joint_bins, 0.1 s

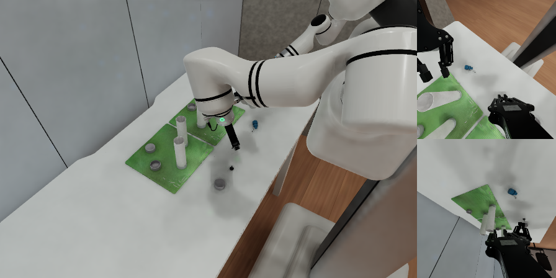R joints 19 65 29 101 -28 1 67, 339 -136 144, 49 62 -62, -86 48 -20, 26. L joints -71 -107 147 49 83 64 -91, 280 5 58, -19 -24 -95, -73 69 -2, 13. Camera 22 571 747, 37 -57 -73, -84 -54 0

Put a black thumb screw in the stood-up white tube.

148 121 111 128 132 128 132 133 129 131 124 129 126 126 123 0
